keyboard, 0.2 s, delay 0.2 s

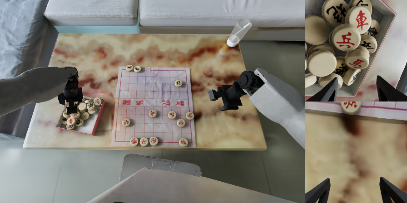R 335 683 268, -14 99 -5, -9 4 100, 67. L -420 729 287, -39 90 -19, -87 -43 -25, 52. Base. Head 8 68. Camera 822, 0 93 38, 100 0 0

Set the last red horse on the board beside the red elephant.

L> a2 f3 s1 x1
